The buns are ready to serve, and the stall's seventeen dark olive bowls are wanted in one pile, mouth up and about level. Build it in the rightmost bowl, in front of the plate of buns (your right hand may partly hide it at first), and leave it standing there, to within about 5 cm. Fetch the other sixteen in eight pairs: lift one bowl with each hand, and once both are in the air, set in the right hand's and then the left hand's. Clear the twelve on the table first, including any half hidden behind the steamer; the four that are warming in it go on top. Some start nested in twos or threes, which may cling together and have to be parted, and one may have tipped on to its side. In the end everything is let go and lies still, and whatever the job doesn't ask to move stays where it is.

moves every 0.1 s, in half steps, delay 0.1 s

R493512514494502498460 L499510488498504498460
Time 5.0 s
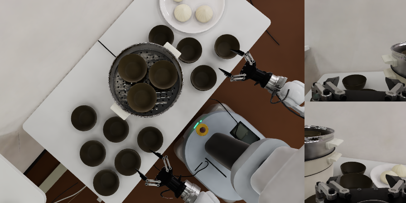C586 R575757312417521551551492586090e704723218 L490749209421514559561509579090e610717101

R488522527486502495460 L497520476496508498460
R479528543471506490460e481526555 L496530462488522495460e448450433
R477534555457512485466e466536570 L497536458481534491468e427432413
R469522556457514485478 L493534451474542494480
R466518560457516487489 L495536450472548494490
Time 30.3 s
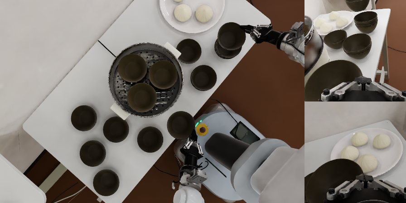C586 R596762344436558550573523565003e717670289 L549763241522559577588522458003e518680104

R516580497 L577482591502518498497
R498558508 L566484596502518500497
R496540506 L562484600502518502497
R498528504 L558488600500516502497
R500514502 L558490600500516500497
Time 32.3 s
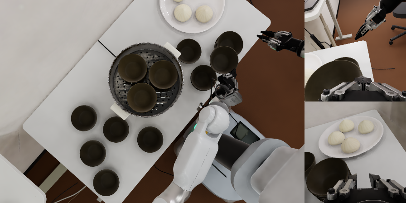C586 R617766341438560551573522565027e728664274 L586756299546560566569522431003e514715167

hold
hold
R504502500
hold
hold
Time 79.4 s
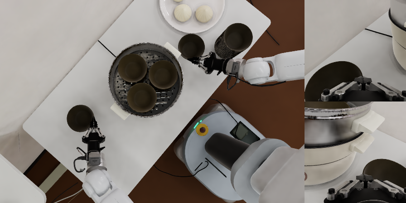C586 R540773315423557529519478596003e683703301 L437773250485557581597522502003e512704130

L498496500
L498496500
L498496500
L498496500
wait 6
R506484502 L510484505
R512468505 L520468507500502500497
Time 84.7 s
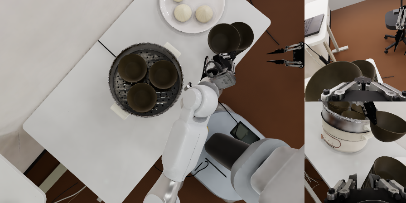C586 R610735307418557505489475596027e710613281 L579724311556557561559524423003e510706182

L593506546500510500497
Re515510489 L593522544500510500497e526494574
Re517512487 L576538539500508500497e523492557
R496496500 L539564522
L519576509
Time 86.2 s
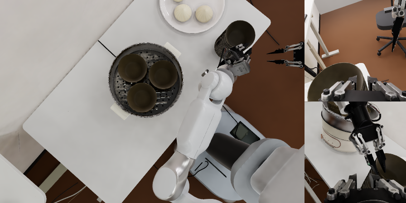C586 R610735307418557505489475596027e713616279 L598745320560556557554523419026e516708191

R490502501e512514495 L458466463500490500500
R480502503e512520501 L441460442500482500500
R458496503498496502500 L422466429502468500500
R442496504496492500500 L415478423502460500500
R421496509494484500500 L413486419500458500500
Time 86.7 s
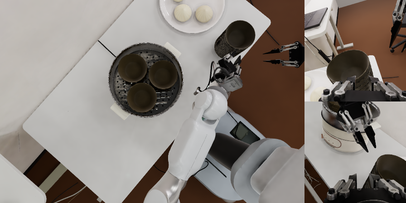C586 R604737307419559502486477596027e714623282 L579739307545556569571524434027e508705173

R407496510492480500500 L410484424498456500500
R397494514490476499500 L408486428496454500500e457430419
R393492509490474499500 L404490428494452502500
R389490513490474499500 L398494426488454507500
R389490511490474497500 L408496424486454505500e464404468
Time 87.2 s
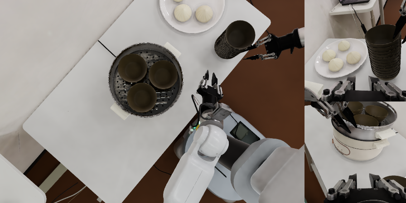C586 R583738309426564479464488593027e710646295 L552737288510561578593521471027e502694151

R385488513490476497500 L402490430486456505500
R383486509488478495500 L404492428484458503500
R381484507488478493500 L398488432482460503500e485428475
R377480505491480491500 L398486432482462501500e487426477
R377480505493482490500 L401484440486470501500
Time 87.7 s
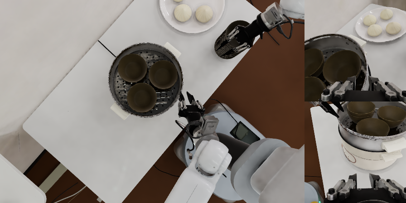C586 R560739312440569460446502584027e689678309 L525735270479573565597521507027e497676143

R382482501495482488500e341548542 L411486442488478499500
R386482501497484486500e341518536 L434492458492486500500e502446464
R386482499497488484500 L454492473496494502500e504456470
R388484499501492480500 L481500487
R388484497503494478500 L490500495
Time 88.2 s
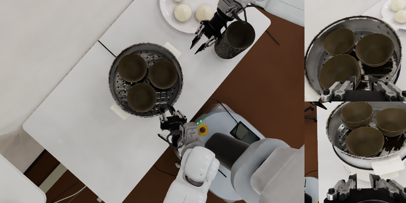C586 R535738314458577452439515578027e652683316 L510733260473577558596522516027e497663136

R392484493505496480500e352438503
R394484494505498482500e358430491 Le498462508
R414486499507500486500 Le495452510
R424486495505500490500
R448492495
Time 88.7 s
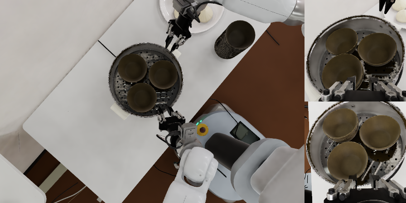C586 R514736314470584454441521578027e622673316 L510733260473577558596522516027e497658137

R462494496e457468487
R482498499e482474497 Le499460510
R498500508 Le500462508
R500500504
hold
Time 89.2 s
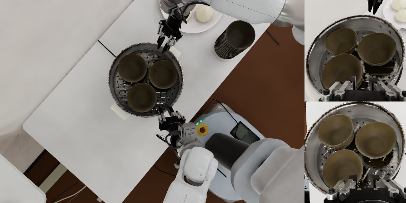C586 R509735313471584454441522577027e614669313 L510733260473577558596522516027e497655137

hold
hold
hold
hold
hold
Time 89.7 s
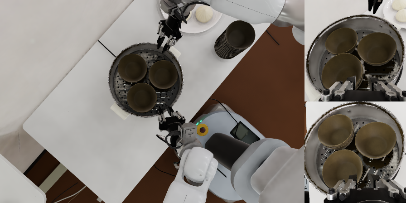C586 R509735313471584455441521577027e614669313 L510733260473577558596522516027e497655138

hold
hold
R494516494 L495514510
R489532485 L491528519502500498500
R482558467 L484554535502500496500
R475574454e479524485 L477570545502498496500e489506555
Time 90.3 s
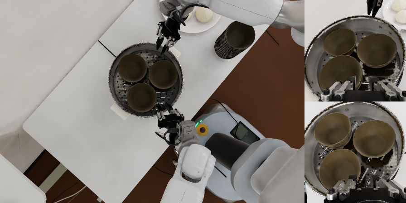C586 R507741312470585456441521578027e613671312 L509738265474576559597520516027e496656142

R477570454e479518485 L476564539e491500556
R486560467 L476550529
R489536477 L483530519
R493522482 L491522509
R495512488500500500473 L494512508500500500473e499488516
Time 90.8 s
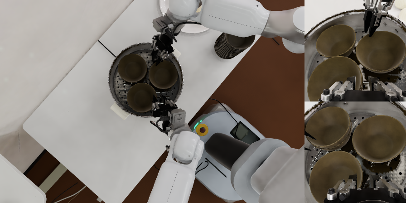C586 R503753305471584455441521578027e610675310 L505749272474576559597519517027e494657151

R497508490500500500473 L498508506500500500473e499482516
R498504492500500500482e496488500 L496502502500500502483
R498500494e496486502
hold
hold
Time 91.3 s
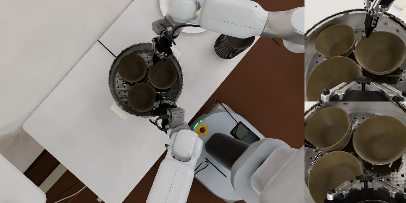C586 R503754304471584455441521578003e609674310 L505750273475576559597519517003e494655153

R500488498 L498482498
R500474498 L498464498
R498444498 L498424502
R498420500 L500398504
R496404500 L498404506
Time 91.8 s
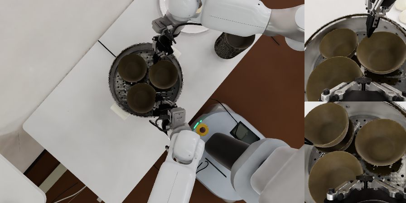C586 R503746304471585455442522578003e610670311 L505738272475577558597519517003e495651151

R496400502e503432510 L500430504e509450489
R496422500e502438506 L500466500e508454500
R500448506 L500486502
R502476502
R500490500
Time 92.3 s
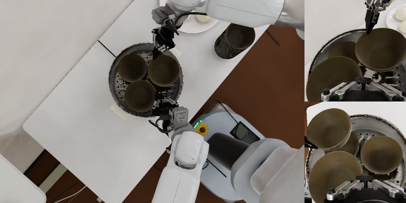C586 R502730304470585456441521578003e611660313 L504729272474576559597520517003e496643149

hold
hold
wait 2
R516498507
R531496516
R566494538
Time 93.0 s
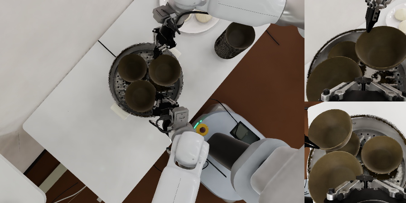C586 R505730305471584455441521578003e616658314 L505729272474576559597520517003e496642149

R591492554e584472531 Le505470510
R612492569500504500498e604466534 Le507464512
R621490578500508498498 L496502498
R626488574500512500498 L498504498
R626488570500512500498
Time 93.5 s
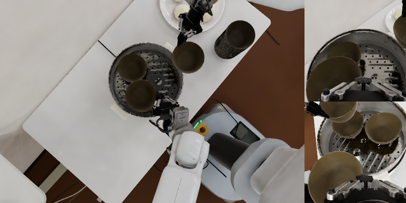C586 R531727319470584455443522579003e638653320 L505729273475576559597519516003e497638151

R628488568500514500498 Le507468510
R628488568500518500498e622478497 Le509464513
R628490566500520500498e621478489
R628490566500520500498
R627494560500520502498 L508496504
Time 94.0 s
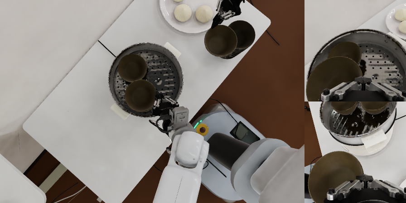C586 R561725334464584459455522586003e665651320 L504729273474576559597520517003e497635153

R625500558500522500498 L517492509
R601516546500518500498 L537484520502508500497e508470531
R574528535500514500498 L552480529502512500497e510466535
R543554517500508500498 L568480532500522502497
R522576505 L584482537502530502497
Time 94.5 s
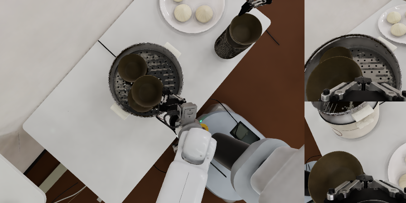C586 R582730345458584465466521592003e683652315 L515726278480576561598519508003e498631158

R510576497 L590484538502536502497
R506566496 L594488536500540502497
R500544498 L590490538502542502497
R500530496 L588490541502542500497
R498516498e492492504 L586492541502540500497
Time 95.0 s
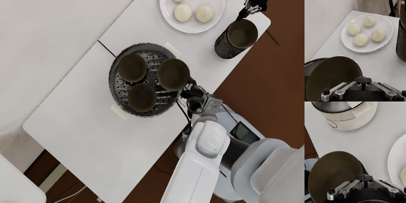C586 R584743345458584465467522592003e683655316 L539723288503575566594520473003e500628167

R500512498e494490502 L586492543502542502497
R500506502500500498526 L586492543502544500497
R500502502500500500526 L583490547502544500497
R506488506500500500521 L579490547502542500497e522486565
R511474511500500500506 L579490549502542500497
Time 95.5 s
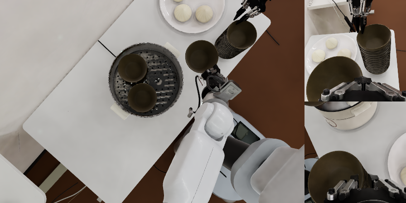C586 R584744344459584464466523591027e682654316 L562721299529574561576521439003e503627180

R520446535 L563494544502534502497
R527426554 L554496539502528502497
R521422575 L538496526502520500497e508514535
R515426581 L523498519502514500497e501518520
R506446564 L509500509500508500497
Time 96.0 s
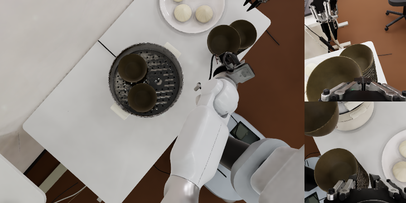C586 R591728357459583464466523591027e680651316 L575720307542573554560522423003e506627192

R499464546 L504500502
R499484522
R498496508e492488502
Re496488500
hold
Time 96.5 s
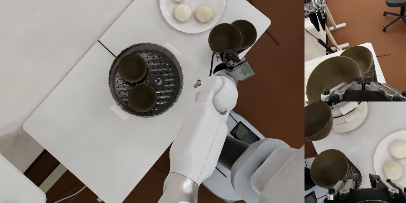C586 R591724362458584464467523592027e676648318 L575720308542573553559522422003e506629193

hold
hold
hold
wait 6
L517498509500506500497
L533496518500514500497
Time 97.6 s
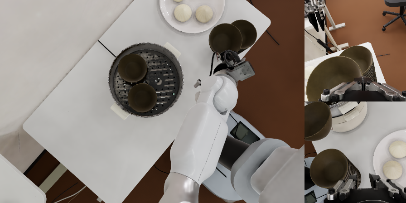C586 R591724363458584465467522592027e676648318 L577720307543574552557522421003e508629196

L560490540502528500497
L579486555504534500497e526540572
L571502554504528500497e520556567
Re496484500 L553518545502520496497
Re496480500 L526552526500510498497
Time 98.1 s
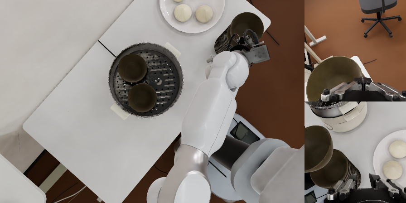C586 R590724362458583464467522592027e676647318 L594721317556573540535523409003e512637208

L509576515502504500497
L500578502e487582509
L500564500e484584501
L500538502
L498524504
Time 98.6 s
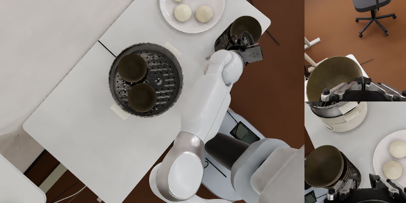C586 R591724363458584465467522592027e675645318 L596737318556573539533523408003e512650213

Re494482500 L494512504
Re494480500 L496508502e492530494
R496500494 L498504502500498500525e492534494
R487502487 L500500502500498498525
R478506473500502502500 L488486495500498498520
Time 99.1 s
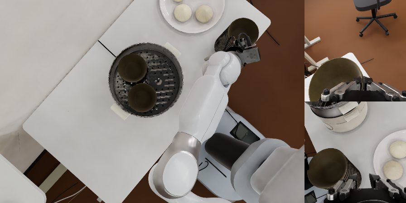C586 R589724361459584465466522592027e675644317 L596738318556573539534524409022e510655210

R470508464498506504500 L477472489500496498505
R457510447496508508500 L443462478500484494500e456514435
R450514439495510510500 L420460467503474488500e442528404
R446514429493514512500 L394482459503458480500
R446516427493518514500 L385498453503448476500
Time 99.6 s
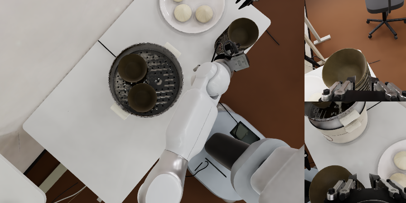C586 R577726349450581468474521594027e681645316 L579731313553567552553522418027e502659194

R448516427493518514500 L381510447501444476500
R449518425493520514500 L381508449501444478500
R447518425493522512500 L383506453501444480500e488556375
R449520421493520510500 L383506453499442480500e499552386
R447518423493522510500 L387506453501442480500
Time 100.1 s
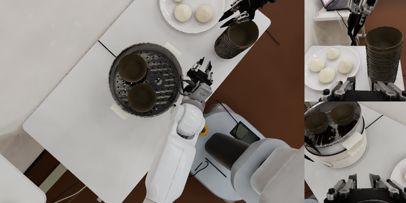C586 R561729333436573477489521597027e688650313 L546733301530558576590508458027e495670162

R447518421494524508500 L387508455501442482500
R447520421496524506500 L385510455501442482500
R445518418496522506500 L381508455501442482500
R445520416496522504500 L377508454501442482500
R443522416496522504500 L375508454501442484500
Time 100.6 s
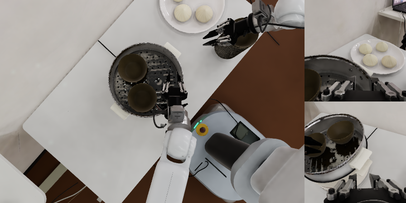C586 R546731318427568494511521597027e685652314 L514734290495555584599492511027e497677143

R443522414496520502500 L373510454501442484500e516532463
R445524414496520498500 L373512454501442482500e516536473
R443522412496520498500 L376520456501450484500
R443524410496518498500 L382524459501460490500
R443528412496516496500e388532521 L412526467498476496500
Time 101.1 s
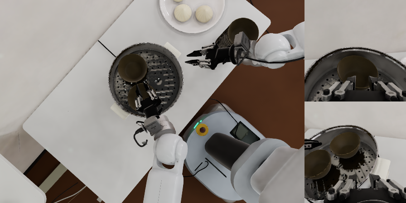C586 R530732301425565510531522592027e667655319 L484738280466557575582479553027e500682137

R443528414498516494500e379540515 L441522476498490498500
R445530414496516494500 L471512486
R447532411496512494500 L485506491
R454530429498508494500 L496504498
R463530442498504494500 L498504498e504510496
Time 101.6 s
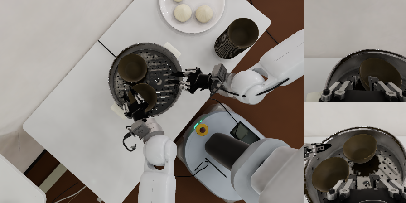C586 R515735284427566520544522587027e642662321 L476740277463557573579479557027e500682135

R478526465e449522489 L498502498
R489524475e468518492
R500522492
R508520498
R510518505
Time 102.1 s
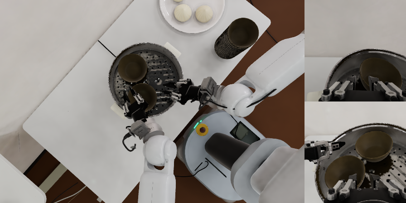C586 R510737278427566519544522587027e632666319 L476741277463558573579479557027e501683135

R512518505
R512516505
R512516507
R508512504
R504508502
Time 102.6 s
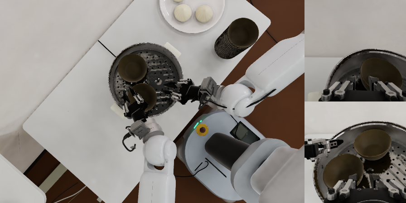C586 R511738278429567520545522587027e631665319 L476741277463558573579479557027e501684135

R502504500
hold
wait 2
R488514505 L493512512
R475526509 L486522525
R457548511 L475542543
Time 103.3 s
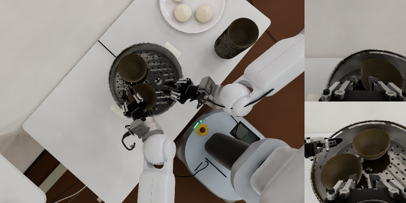C586 R509741280429567521545521586027e629667319 L475742279463557573579479557027e500685138

R443562513 L467554556
R449558511 L469552548
R459546508e473536484 L474540536
R474530502e485528489 L481526523
R484520499 L489518515e505518516
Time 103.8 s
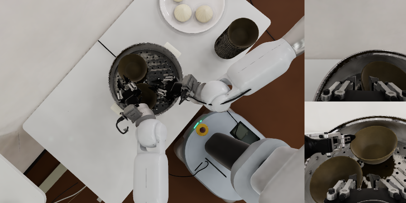C586 R498752283429568521546521587027e622672316 L469752291463558573579479557027e500690149

R488508497500498500473 L494510508500500500472e505514508
R490504497500498500473 L498506506500500500472
R494502498500500502483 L498502504500500500483
hold
hold
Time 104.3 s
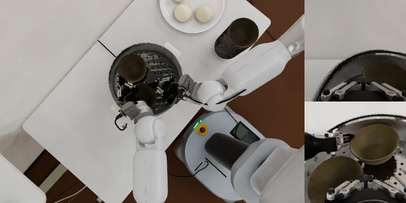C586 R496754283429567521545521587003e621674315 L468754292463558573579479557003e500692151

hold
R500488498 L500486500
R500474498 L500474500
R500444500 L498442502
R498420502 L498420502
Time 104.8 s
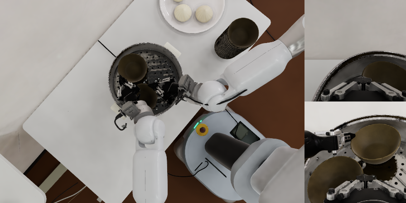C586 R497750283430568520545521587003e621672315 L468750291463559572579479557003e500690150

R496404504 L498402504
R496398504e515478509 L500402502
R496420506e514488507 L500422502e496488494
R496444502 L500444502e498496496
R502474502 L500476500
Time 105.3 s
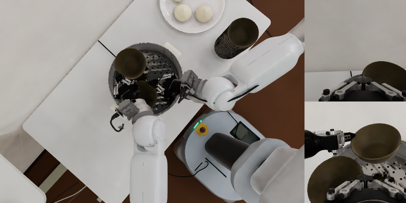C586 R496731283429568520545521587003e623667317 L468731292463558573579479557003e498686149

R500486502 L500490500
R500496504 L498496498
R500496502 L498496498
R500496502 L498496498
R500496502 L498496500
L498496500
hold
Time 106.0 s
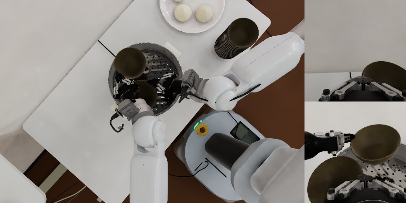C586 R496730283429567520545521587003e625666318 L468730292463558573579479557003e498685149

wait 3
R517498509
R535496516
R568492536500504500498
R593490550500508500498
R612488567500514498498
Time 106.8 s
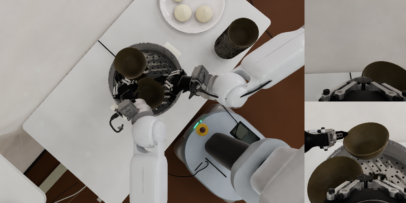C586 R508728288429567521547522586003e637665320 L468729292463558573579479557003e498685149

R620486573500516498498e632508508
R621482578500518500498e640510499
R621486580498518500498 Le496486500
R621484582498516500498 Le496486500
R621480586498516500498
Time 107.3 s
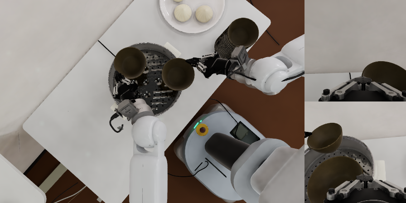C586 R537724305433568529557522579003e669663318 L468729292463558573579479557003e498684149

R621478588500518500498
R621478588500518500498e638488440
R621480582500518500498e633486430 L510498503
R625484582500520500498 L518494505
R628488576498518498498 L535486512
